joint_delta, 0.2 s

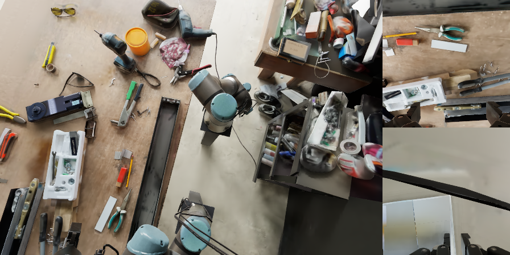R joints -40 55 16 -162 -87 36, -195 -729 52, 2 -6 -100, 26 -96 6, 18. L joints 73 -125 113 -103 -81 -16, 377 328 1266, 45 3 -89, -2 100 2, 88. Camera 76 28 1942, 5 -19 -98, -97 -24 0

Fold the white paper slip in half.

R500499499501500500499
